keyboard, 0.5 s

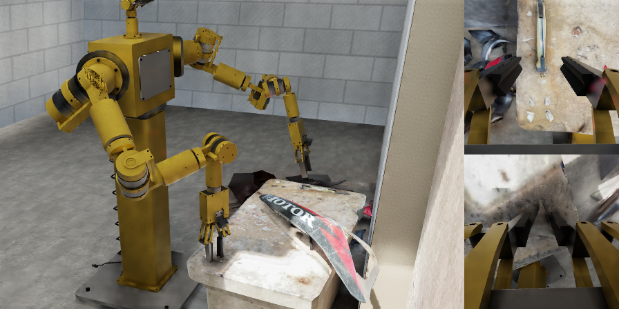R -54 864 1440, 0 100 1, -77 1 -64, 31. L 308 812 2005, 25 96 -9, -35 0 -94, 59. Camera 886, 0 34 94, 100 0 0

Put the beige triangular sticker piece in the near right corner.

R> d1 f5 x4
